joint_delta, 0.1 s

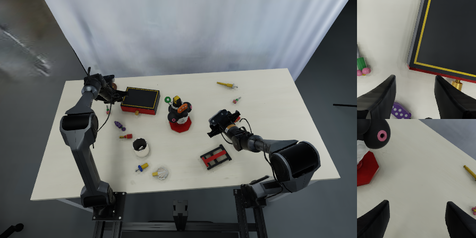R joints 21 85 -21 5 -25 -27, 330 -189 133, 81 24 -54, 48 -81 35, 58. L joints 5 121 -93 -13 54 8, 476 292 107, 28 -12 -95, 1 -99 13, 39. Camera -161 4 934, 53 -2 -85, -5 -100 -1

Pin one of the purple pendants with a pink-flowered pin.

R459455511548599407499 L542543460513523454494
